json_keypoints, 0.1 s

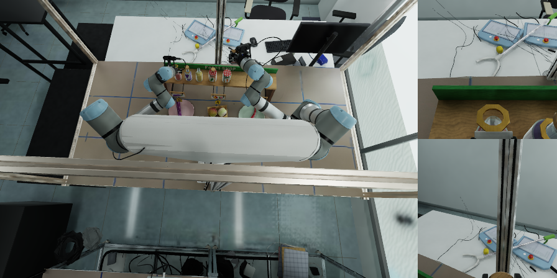R 664 -96 544, 83 36 -43, 39 -92 0, 32. L 644 318 369, 66 -1 -75, -2 -100 -1, 39. Camera -233 23 1540, 29 2 -96, 4 -100 -1
{"right": {"points": [563.7, -139.0, 595.7, 653.4, -72.7, 544.6, 673.6, -120.1, 544.4]}, "left": {"points": [564.7, 318.7, 458.8, 643.2, 288.1, 368.3, 644.6, 347.4, 369.0]}}

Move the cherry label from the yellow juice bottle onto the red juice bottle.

{"right": {"points": [563.8, -139.0, 595.8, 656.2, -79.0, 544.6, 670.9, -113.7, 544.4]}, "left": {"points": [561.9, 318.6, 455.9, 640.3, 294.7, 365.4, 641.5, 340.5, 365.9]}}
